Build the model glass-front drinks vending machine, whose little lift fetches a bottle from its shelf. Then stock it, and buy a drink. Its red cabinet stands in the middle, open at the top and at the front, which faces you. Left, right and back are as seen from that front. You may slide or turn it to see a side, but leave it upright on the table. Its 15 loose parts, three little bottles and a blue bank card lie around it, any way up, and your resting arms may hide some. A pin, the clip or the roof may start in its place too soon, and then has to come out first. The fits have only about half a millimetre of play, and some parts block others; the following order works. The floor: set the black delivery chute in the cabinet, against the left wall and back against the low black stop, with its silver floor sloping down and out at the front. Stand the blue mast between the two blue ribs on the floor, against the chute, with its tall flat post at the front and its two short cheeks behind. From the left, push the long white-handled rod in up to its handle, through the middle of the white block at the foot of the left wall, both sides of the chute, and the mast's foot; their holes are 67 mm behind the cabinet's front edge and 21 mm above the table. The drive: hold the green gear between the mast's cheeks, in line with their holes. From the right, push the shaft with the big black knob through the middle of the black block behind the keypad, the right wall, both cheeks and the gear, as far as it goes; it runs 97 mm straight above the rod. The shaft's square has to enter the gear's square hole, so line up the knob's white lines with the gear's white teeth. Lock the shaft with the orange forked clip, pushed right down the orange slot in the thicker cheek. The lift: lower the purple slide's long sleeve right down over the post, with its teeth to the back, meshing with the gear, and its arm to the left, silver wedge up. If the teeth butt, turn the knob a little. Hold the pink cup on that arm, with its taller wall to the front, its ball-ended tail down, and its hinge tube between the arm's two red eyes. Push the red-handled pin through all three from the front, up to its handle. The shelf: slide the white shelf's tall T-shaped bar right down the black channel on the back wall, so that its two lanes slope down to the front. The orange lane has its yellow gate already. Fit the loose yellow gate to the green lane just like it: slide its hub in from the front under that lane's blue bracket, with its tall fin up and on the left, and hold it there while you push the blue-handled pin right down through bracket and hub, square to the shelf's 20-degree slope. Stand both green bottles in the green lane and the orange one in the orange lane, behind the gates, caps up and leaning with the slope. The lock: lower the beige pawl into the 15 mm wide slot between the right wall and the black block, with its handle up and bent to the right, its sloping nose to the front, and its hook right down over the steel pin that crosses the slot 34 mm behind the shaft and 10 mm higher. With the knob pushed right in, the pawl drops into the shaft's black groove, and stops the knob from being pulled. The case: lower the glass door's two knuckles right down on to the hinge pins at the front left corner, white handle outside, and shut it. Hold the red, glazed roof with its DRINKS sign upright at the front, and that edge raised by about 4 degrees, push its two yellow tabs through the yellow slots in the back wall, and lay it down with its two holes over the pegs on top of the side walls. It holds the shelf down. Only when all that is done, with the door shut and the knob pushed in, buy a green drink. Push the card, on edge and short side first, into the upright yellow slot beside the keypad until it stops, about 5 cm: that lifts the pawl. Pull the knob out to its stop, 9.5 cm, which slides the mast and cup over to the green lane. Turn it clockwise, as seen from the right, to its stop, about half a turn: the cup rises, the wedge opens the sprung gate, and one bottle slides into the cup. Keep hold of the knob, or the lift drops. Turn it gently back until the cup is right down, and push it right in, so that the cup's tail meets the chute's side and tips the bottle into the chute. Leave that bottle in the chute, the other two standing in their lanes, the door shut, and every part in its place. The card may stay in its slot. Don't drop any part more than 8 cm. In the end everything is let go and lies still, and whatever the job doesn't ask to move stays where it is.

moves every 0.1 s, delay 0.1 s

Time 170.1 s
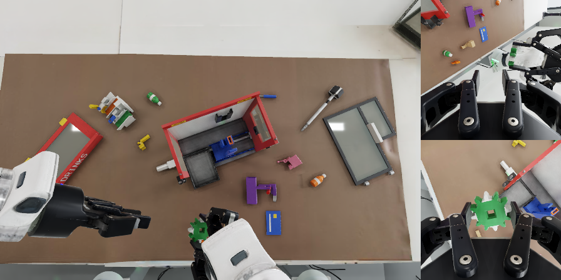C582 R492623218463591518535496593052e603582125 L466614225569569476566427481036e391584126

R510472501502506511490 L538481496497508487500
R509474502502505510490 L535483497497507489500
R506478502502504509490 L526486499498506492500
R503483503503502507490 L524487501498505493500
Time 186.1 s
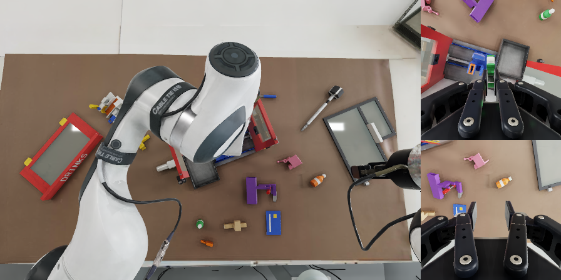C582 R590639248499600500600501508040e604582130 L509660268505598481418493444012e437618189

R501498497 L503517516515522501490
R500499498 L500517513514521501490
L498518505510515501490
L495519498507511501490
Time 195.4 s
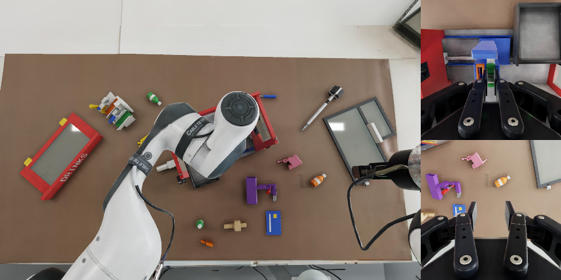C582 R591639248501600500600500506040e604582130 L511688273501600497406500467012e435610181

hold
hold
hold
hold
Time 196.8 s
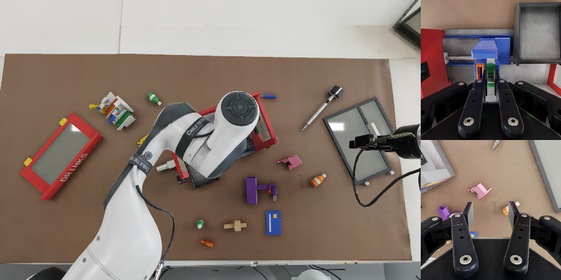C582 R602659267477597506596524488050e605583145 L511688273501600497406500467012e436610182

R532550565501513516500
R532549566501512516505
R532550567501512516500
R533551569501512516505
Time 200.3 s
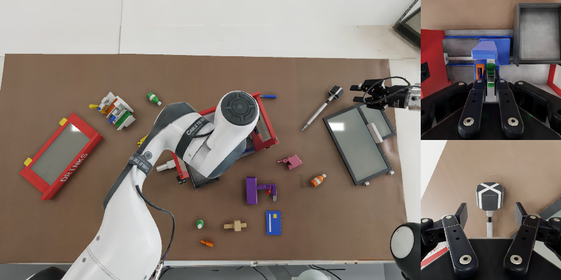C582 R634707322438571533557570457063e622621200 L511688273501600497406500467012e435610182

R496501503
R496500503
R496500503
R496500503
R496500503
R498501503
R499501502
hold
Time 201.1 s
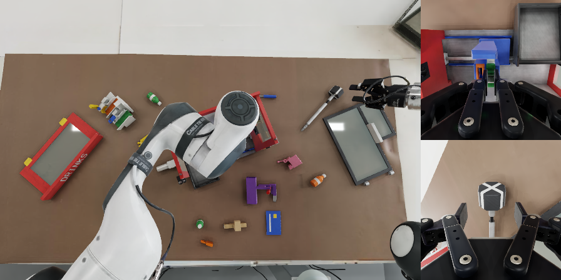C582 R633707322436570532556571457063e622622201 L511688273501600497406500467012e435610182

hold
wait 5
R499502501
R497504502
R496505503
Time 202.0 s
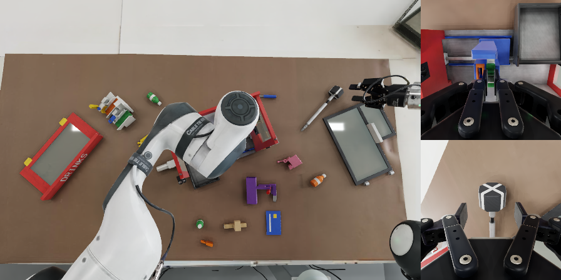C582 R632707323436570532556571457063e623623201 L511688273501600497406500467012e435610182

R495507504
R495508505
R496507505
R496508506
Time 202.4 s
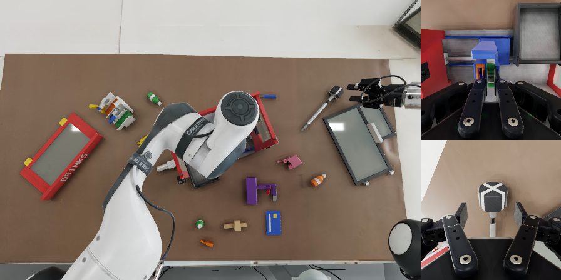C582 R631709323435569531555571457063e623623202 L511688273501600497406500467012e435610182

R496508507
R496507507
R496508507
R495509508
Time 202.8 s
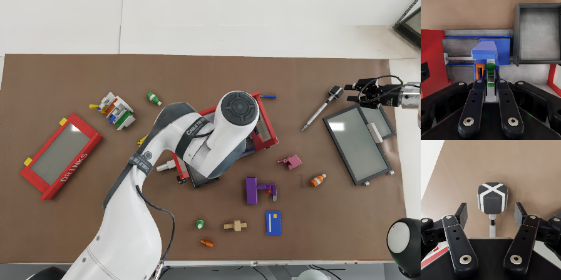C582 R629710323435569531555571457063e622624202 L511688273501600497406500467012e435610182

R496508508
R495508508
R495509509501502498500
R496508509501502498500
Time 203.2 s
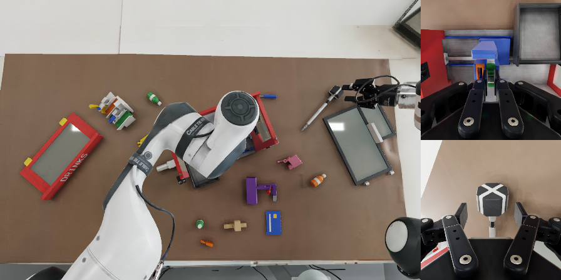C582 R628712324434569530555571457063e622625203 L511688273501600497406500467012e435610182

R496509509501502498500
R495509509501502498500
R496508509501502498500
R497506508501502498500
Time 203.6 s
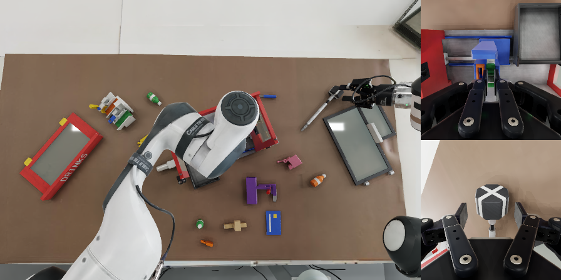C582 R626714325434569530555571456063e622626203 L511688273501600497406500467012e435610182

R499505507501502498500
R500503507501502498500
R500503506501502498500
R500503506501502498500
R500503506501502498500
R500503506501502498500
R500503506501502498500
R500503506502502498500
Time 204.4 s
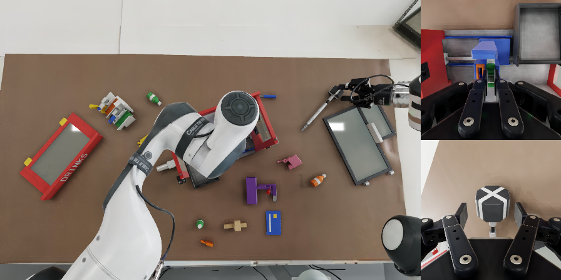C582 R626714325435570530555571456063e622627204 L511688273501600497406500467012e435610182

R500504506502502498500
R500503504
R500503503
R500502502
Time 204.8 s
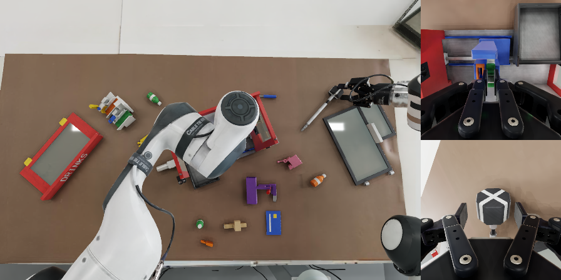C582 R626714326435570531555571456063e621627204 L511688273501600497406500467012e435610182

R500502502
R500502502
R500502502
R500502502
R500502501
R500502500
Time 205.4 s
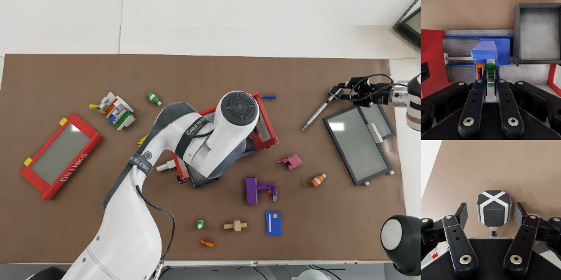C582 R626714327436570532555571456063e621627204 L511688273501600497406500467012e435610182

R500502498
R501502497
R501501497
R501501497
R501501497
R501501497
R501501497500500500460
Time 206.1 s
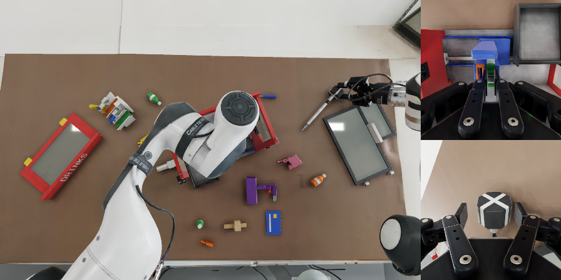C582 R626715327436570532555571456063e621627204 L511688273501600497406500467012e435610182

R501500497500500500460
R500500497500499500460
R500499498500499500460
R500499498500499500460
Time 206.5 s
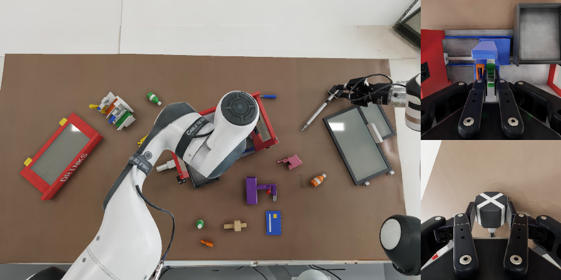C582 R626715327436570532555571456044e621627204 L511688273501600497406500467012e435610182

R500499498500499500460
R500499498500499500460
R500499498
R500499498
R500499498
R500499498
R500499498
R500499498
R500499498
R499499498
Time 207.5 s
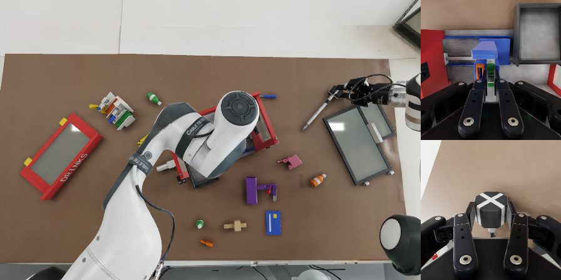C582 R626715327436570532555571456044e621627204 L511688273501600497406500467012e435610182

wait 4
R499486499
R499472498
R490458488494509498490
R481448477489517497490
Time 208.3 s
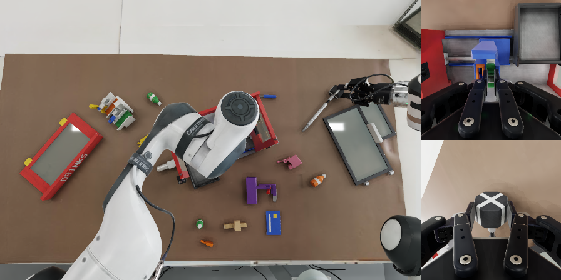C582 R626712327436570532555571456044e620625203 L511688273501600497406500467012e435610182

R468443461482528494490
R458443448478535492490
R452451442479535492490
R450460440481532493490
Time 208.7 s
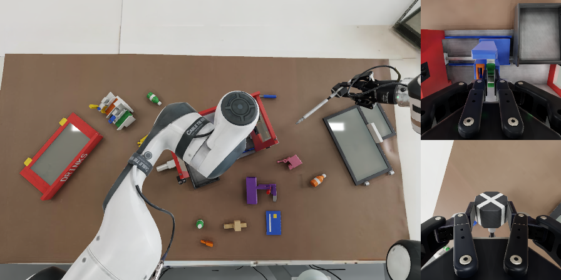C582 R618697321448578534545559433044e610609194 L511688273501600497406500467012e435610182

R455483449488522496490
R462501461493513498490
R480509476497507498490
R496509488498505497490
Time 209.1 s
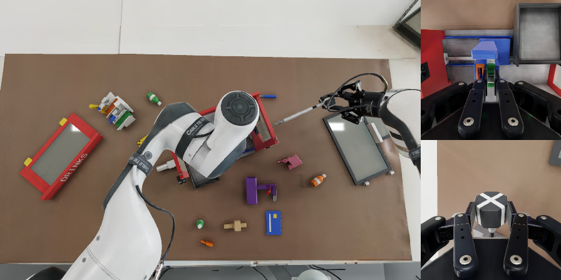C582 R602690307457584533532549419044e601595178 L511688273501600497406500467012e435610182

R504503497499504497490
R505497502500503498490
R505495503500503498490
R505494503500503498490
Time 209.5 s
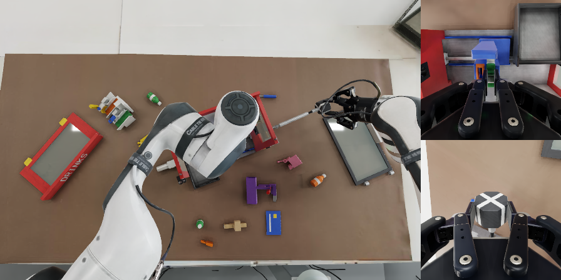C582 R600693305457584533531548418044e600594177 L511688273501600497406500467012e435610182

R505494503500503498490
R505494503500503498490
R505494503500503498490
R505494503500503498490
R504494503501503498490
R502495503
R500497502
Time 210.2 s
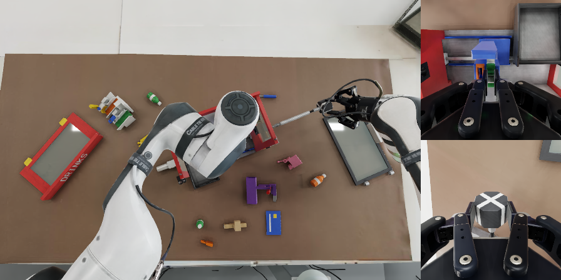C582 R602692305459585534530547417044e600594176 L511688273501600497406500467012e435610182

hold
hold
hold
hold
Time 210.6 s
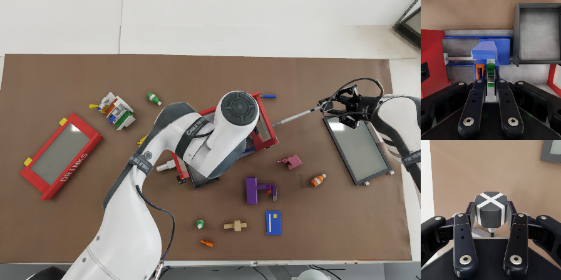C582 R602691306460585534529547417044e600593176 L511688273501600497406500467012e435610182

hold
hold
hold
hold
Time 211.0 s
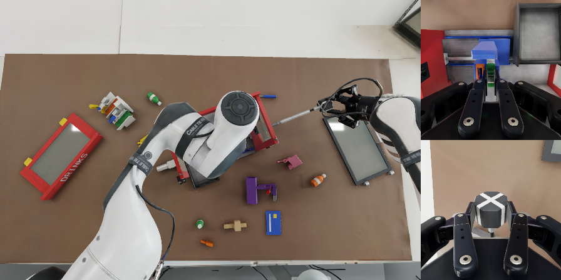C582 R602692306460585534529547417044e600593176 L511688273501600497406500467012e435610182

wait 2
R497500498
R495500498500502501490
R494500498
R494500498
R495500498
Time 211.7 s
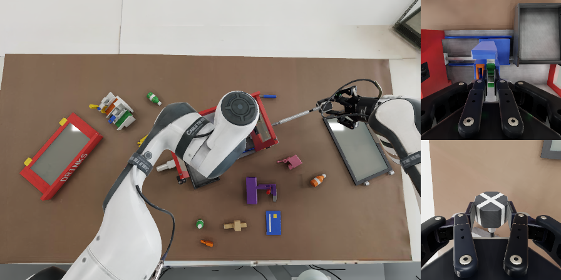C582 R601692305460585535528547417044e600593175 L511688273501600497406500467012e435610182

R496500499
R497500500
R497500500
R497500501
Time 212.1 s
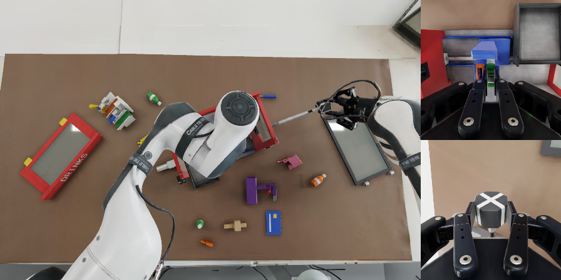C582 R600692305460585535528547416044e600593175 L511688273501600497406500467012e435610182

R497500501
R498500501
R498500501
R498500501
R498500501
R498500501
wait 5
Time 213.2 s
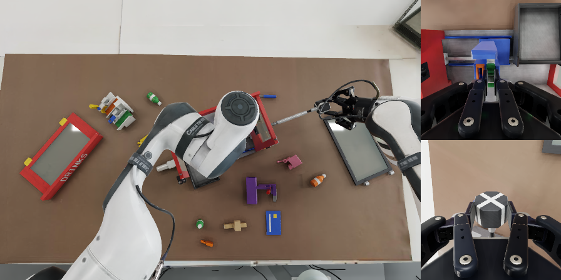C582 R599692305460585535528547416044e600593175 L511688273501600497406500467012e435610182

hold
hold
hold
R497500499
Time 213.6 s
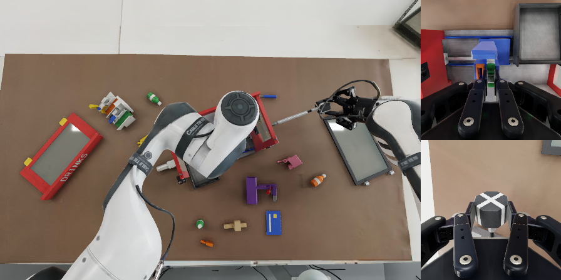C582 R600692305460585535528547416044e600593175 L511688273501600497406500467012e435610182

R494500498
R493499497
R492499496
R492498495
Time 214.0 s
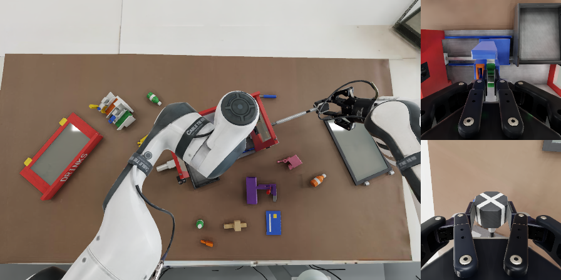C582 R598692304460585535528547416044e600593174 L511688273501600497406500467012e435610182

R492498495
R492498495
R491498495
R492498496
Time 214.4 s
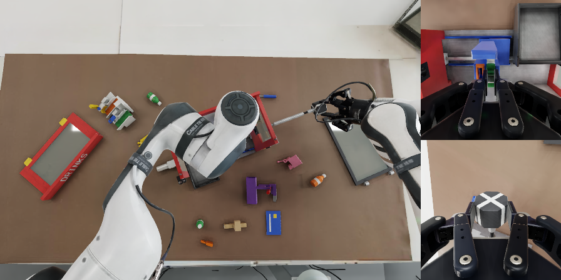C582 R596692303460585535528547416044e599592173 L511688273501600497406500467012e435610182

R491498496
R491499496
R491499496
R491499496
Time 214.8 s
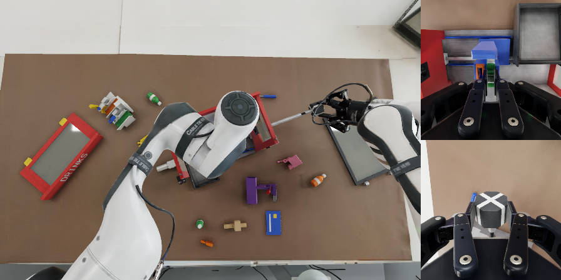C582 R594692302460585535527548416044e599591172 L511688273501600497406500467012e435610182

R491498496
R489499495
R489498496
R492498497
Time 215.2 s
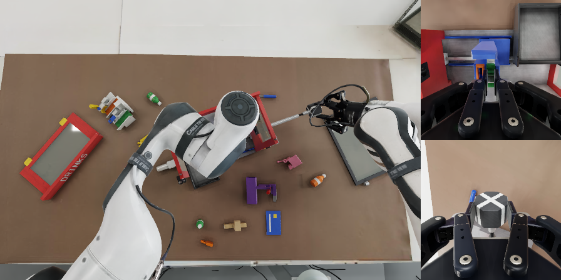C582 R591692301460585535527548416044e598591171 L511688273501600497406500467012e435610182

R495498498
R498498498
R499499499
hold
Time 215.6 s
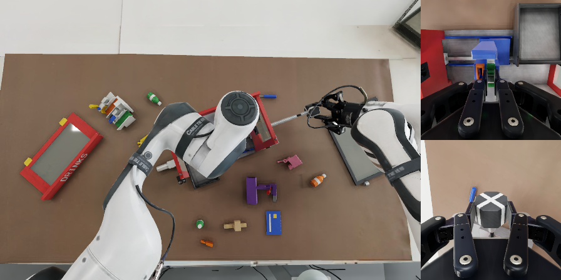C582 R590691301460585535527548416044e598591171 L511688273501600497406500467012e435610182

hold
hold
R497499499
R495499497
R494499497
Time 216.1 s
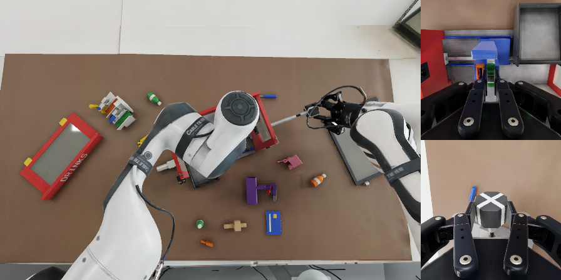C582 R589691301460584535527548417044e598590170 L511688273501600497406500467012e435610182

R494499496
R493499496
R494499496
R493499496
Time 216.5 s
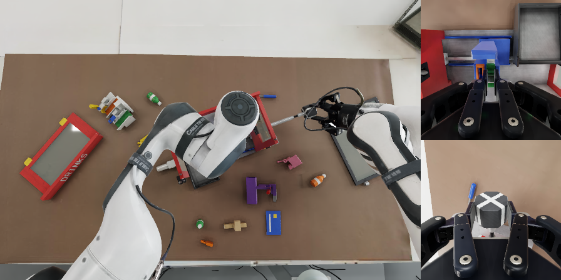C582 R587691300459584535527548417044e598590170 L511688273501600497406500467012e435610182

R492499496
R492499497
R492499497
R491499497
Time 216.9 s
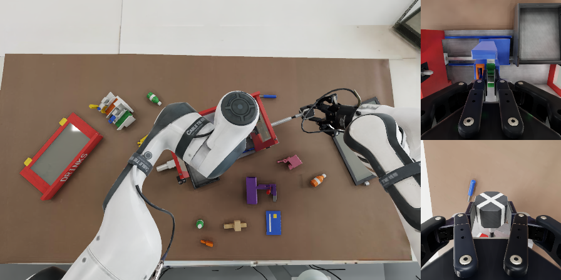C582 R585691299459584535527548417044e598590169 L511688273501600497406500467012e435610182

R491499497
R491499496
R491499496
R492499497
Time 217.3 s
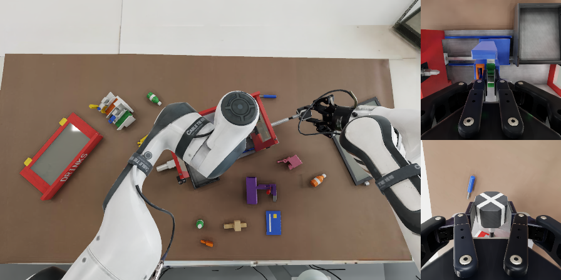C582 R582691298459584535527548417044e597589168 L511688273501600497406500467012e435610182

R492499497
R491499497
R492499497
R492499497
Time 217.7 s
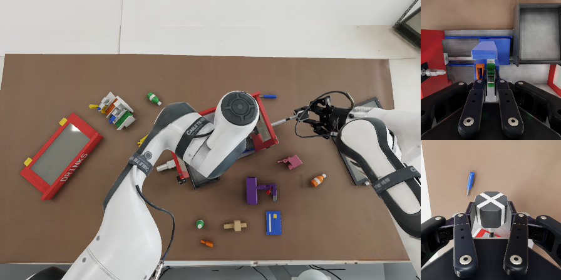C582 R580691297459584535527548417044e597589167 L511688273501600497406500467012e435610182

R492499497
R493499497
R492499497
R492499497
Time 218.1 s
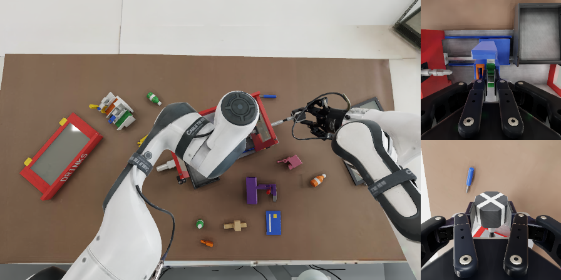C582 R577691296459584535527548417044e597589167 L511688273501600497406500467012e435610182

R493499497
R492499497
R492499497
R493499497
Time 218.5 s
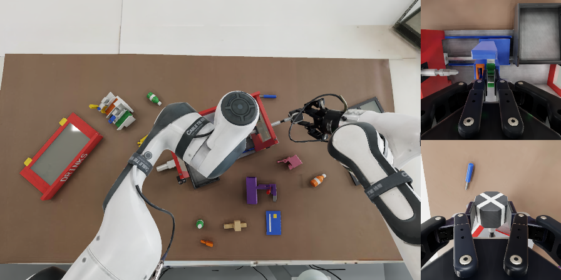C582 R575691295459584535527548417044e596588166 L511688273501600497406500467012e435610182

R492499497
R492499497
R493499498
R492499498
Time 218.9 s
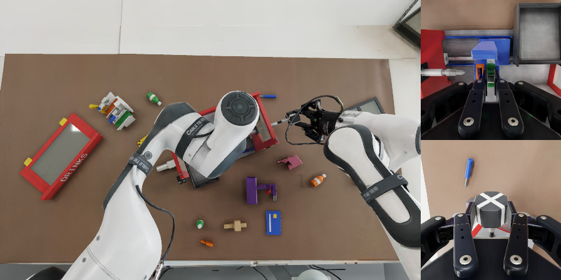C582 R572691295459584535527548417044e596588165 L511688273501600497406500467012e435610182

R492499498
R493499498
R492498498
R492498497
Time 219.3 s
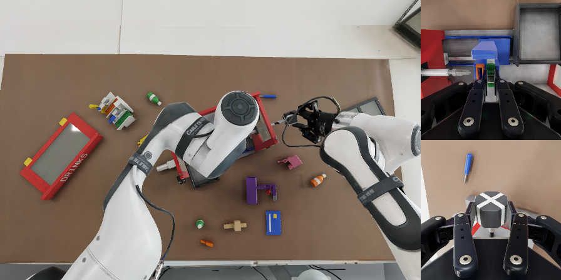C582 R570691294459584535527548417044e596588165 L511688273501600497406500467012e435610182

R493498498
R492498498
R492499498
R493499498
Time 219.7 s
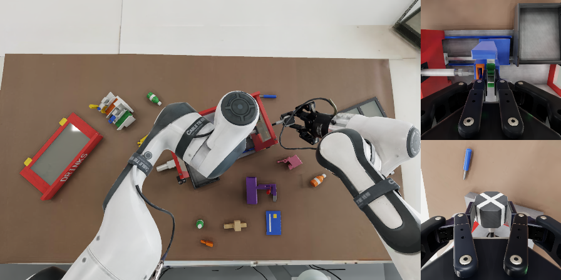C582 R568691293459584535527548417044e595588164 L511688273501600497406500467012e435610182

R492499498
R492498498
R492498498
R492498498
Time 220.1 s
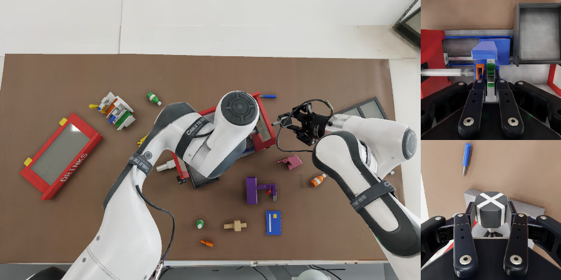C582 R565691292459584535527548417044e595587163 L511688273501600497406500467012e435610182

R492499498
R492499498
R492498498
R492498498
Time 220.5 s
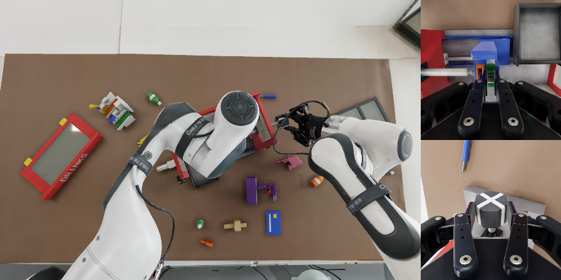C582 R563691291459584535527548417044e595587163 L511688273501600497406500467012e435610182

R491499498
R492499498
R493499498
R496499500
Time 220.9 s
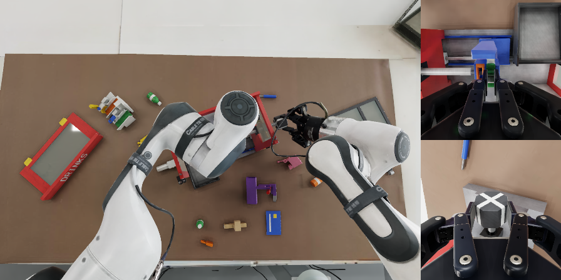C582 R561691290459584535527548417044e595587162 L511688273501600497406500467012e435610182

R498499500
hold
hold
L501500499501500500524
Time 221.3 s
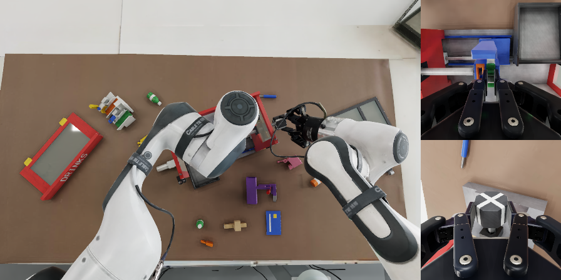C582 R561691290459584535527548417044e594587162 L511688273501600497406500467012e435610182

L501500499501500500524
L500500499500500500524
L499500499500499501513
hold
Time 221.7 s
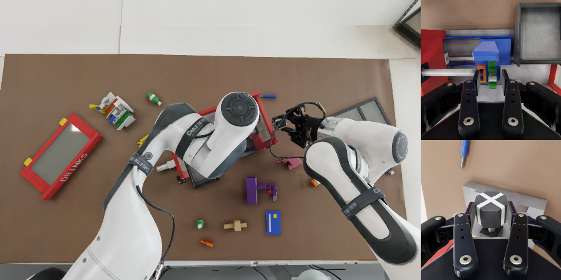C582 R560691290460584535527548416044e594587162 L511689273502600497406501467035e436610181

hold
hold
hold
hold
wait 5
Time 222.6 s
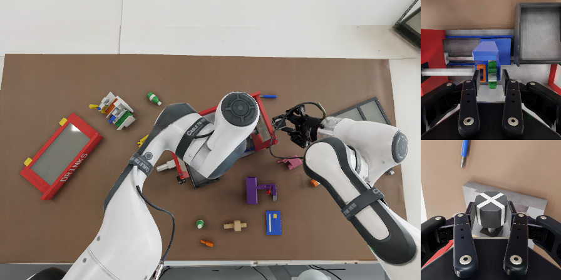C582 R560691290460585535527548416044e594587162 L511689273501600497406501466035e436610181

L499491499
L499483500
L500476501
L501471502
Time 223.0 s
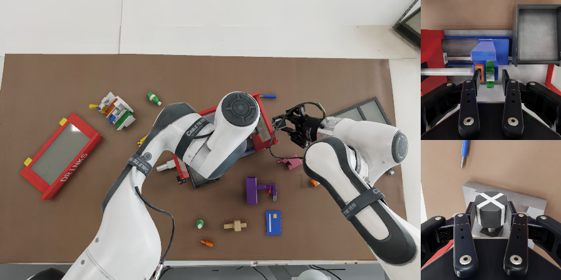C582 R560691290460585535527548416044e594587162 L510687273501600497406500466035e435609181

L502470504
L503471504
L503481505
L504490505
